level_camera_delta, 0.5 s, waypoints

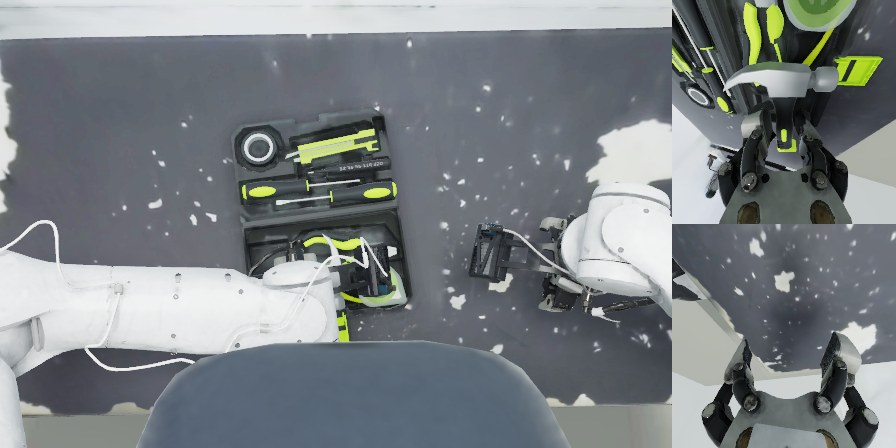R 287 926 114, 0 100 0, 21 0 98, 100. L -54 995 106, -5 97 25, 13 25 -96, 29. Camera 1067, 0 98 19, 100 0 0

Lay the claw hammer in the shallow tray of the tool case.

R500500500500500500501 L510502500502500501471
